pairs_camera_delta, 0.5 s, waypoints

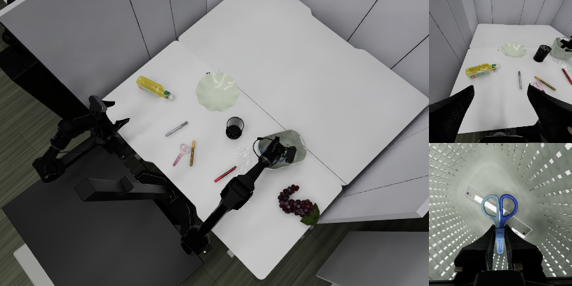R 286 49 1407, 15 12 98, -30 95 -7, 16. L -409 -133 1228, 64 -36 68, 65 72 -24, 100. Camera 1392, 1 -29 -96

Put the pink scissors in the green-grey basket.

R: position x=+2 y=-1 z=+6 rotation rx=+0.5 ry=+0.1 rz=+0.0 grip=+19 | L: position x=+0 y=+0 z=+0
